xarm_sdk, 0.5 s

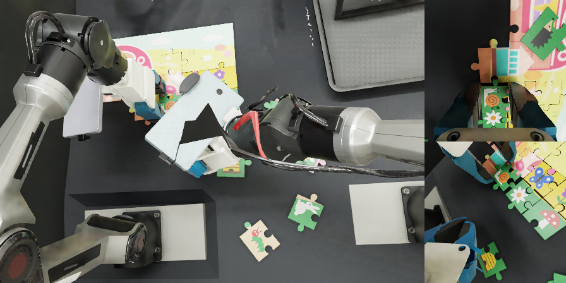R 131 137 46, 13 59 -79, 73 -60 -33, 0. L 249 193 27, 6 0 -100, 100 -6 6, 39. Camera 1 0 703, 23 14 -96, -9 -98 -16
right.set_servo_cartesian([130.7, 136.5, 45.5, -157.4, -30.6, 38.3])
right.set_gripper_position(0)
left.set_servo_cartesian([248.9, 193.5, 27.3, 176.7, -0.1, 86.8])
left.set_gripper_position(253)

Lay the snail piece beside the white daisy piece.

right.set_servo_cartesian([130.7, 136.3, 45.4, -157.4, -30.6, 38.2])
left.set_servo_cartesian([247.3, 194.2, 20.2, 179.3, -0.2, 87.3])
left.set_gripper_position(226)
